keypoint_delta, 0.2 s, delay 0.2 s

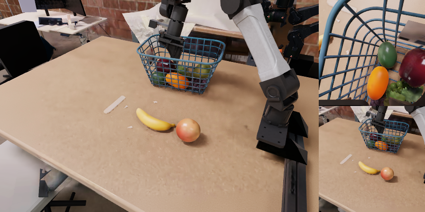R 65 380 771, -29 93 -21, 7 24 97, 70. Camera 515, -1 63 78, 100 2 0

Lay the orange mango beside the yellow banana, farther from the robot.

R501534503497498497498500505
